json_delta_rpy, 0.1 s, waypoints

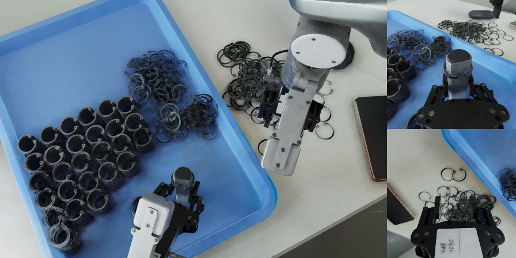R 424 -178 120, 1 0 -100, 55 84 1, 45. L 383 0 67, 76 -60 -25, -62 -79 2, 28. Camera 134 57 801, 42 -12 -90, -28 -96 0

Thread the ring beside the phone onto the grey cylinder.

{"right": {"position": {"x": 11.7, "y": -83.6, "z": -48.3}, "rotation": {"roll": -0.1, "pitch": 0.5, "yaw": 18.2}, "grip": 0.66}, "left": {"position": {"x": 6.6, "y": 7.7, "z": 1.9}, "rotation": {"roll": 0.7, "pitch": -0.8, "yaw": -18.7}, "grip": 0.00}}
